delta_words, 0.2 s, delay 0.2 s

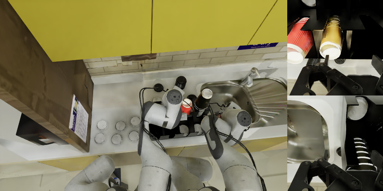R 414 1034 427, -4 91 41, -100 0 -10, 88. L 117 969 473, 0 94 34, -100 2 -7, 88. Camera 1250, -2 87 49, 100 2 0

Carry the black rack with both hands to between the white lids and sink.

R right 0 tipaway 0 close 1 L left 9 down 6 away 1 tipaway 1 ccw 1 tipleft 2 close 1
